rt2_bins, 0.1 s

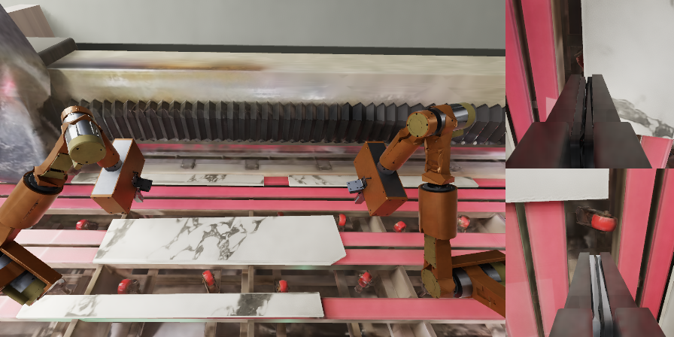R 676 -301 156, 22 1 -98, 98 0 22, 0. L 680 291 156, 22 0 -98, -98 -1 -22, 0. Base. Camera 253 -2 651, 74 -2 -67, -1 -100 1

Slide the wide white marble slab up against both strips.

0 128 128 128 128 128 128 255 128 128 128 128 128 128 255 125 131 128
